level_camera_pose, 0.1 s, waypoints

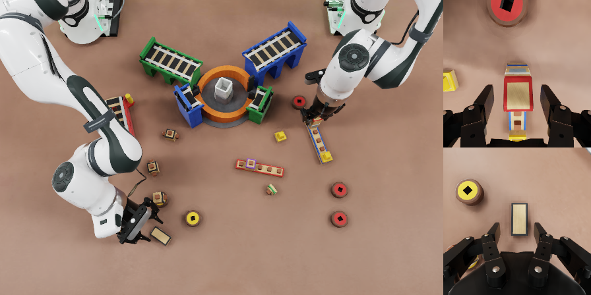R -224 1014 90, 42 87 -26, -55 1 -84, 58. L 299 992 445, 1 100 0, 97 -1 26, 58. Camera 1059, -1 94 33, 100 1 0
R444754272542587474445501416058 L575748361501600500597499526058

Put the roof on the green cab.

R446759270542587473446500416058 L575747361502600500597499526057
